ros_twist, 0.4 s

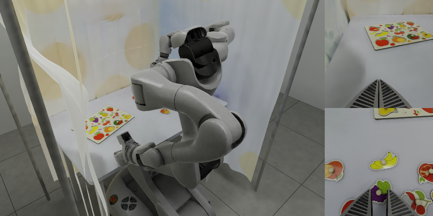R 318 -261 53, -4 33 -94, 99 13 0, 28. L 44 238 60, 79 -8 -60, -10 -99 0, 0. Base. Camera -710 673 895, 59 -57 -56, -69 -72 0

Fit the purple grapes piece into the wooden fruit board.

right_twist: {linear: {x: -0.023, y: -0.024, z: -0.035}, angular: {x: 0.00, y: 0.05, z: -0.01}}
right_gripper: {position: 0.029}
left_twist: {linear: {x: 0.002, y: 0.001, z: 0.003}, angular: {x: 0.00, y: -0.01, z: 0.00}}
left_gripper: {position: 0.000}
cmd_vel: {linear: {x: 0.000, y: 0.000}, angular: {z: 0.000}}
